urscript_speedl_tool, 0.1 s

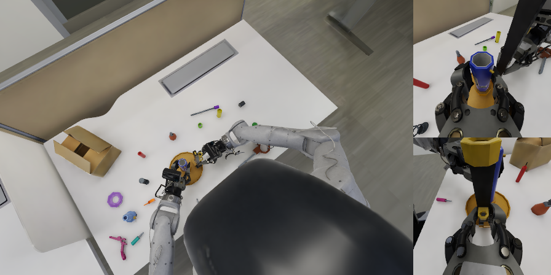R -39 917 172, -83 25 -49, -51 2 86, 23. L -102 877 152, 22 22 95, 97 0 -23, 39. Camera 1007, 0 95 30, 100 0 0

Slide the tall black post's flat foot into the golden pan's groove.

speedl(in_tool([0.000, 0.027, -0.001, 0.00, 0.00, 0.00]), a=5) # right
rq_move(244) # right
speedl(in_tool([0.000, 0.000, 0.000, 0.00, 0.00, 0.00]), a=5) # left
rq_move(222) # left
